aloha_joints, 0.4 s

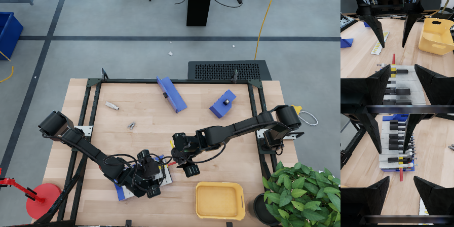R joints 11 105 73 -24 -5 -7, -100 -15 105, -19 54 -82, 94 33 0, 54. L joints -33 103 62 -13 -37 -40, -147 52 107, 25 -72 -65, -95 -32 0, 55. Camera -293 -2 1013, 42 2 -91, 1 -100 -2
[-0.574, 1.791, 1.086, -0.232, -0.647, -0.693, 0.69, 0.189, 1.826, 1.266, -0.414, -0.092, -0.119, 0.68]

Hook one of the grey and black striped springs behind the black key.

[-0.574, 1.791, 1.086, -0.232, -0.647, -0.692, 0.68, 0.199, 1.541, 1.134, -0.666, -0.061, -0.076, 0.69]
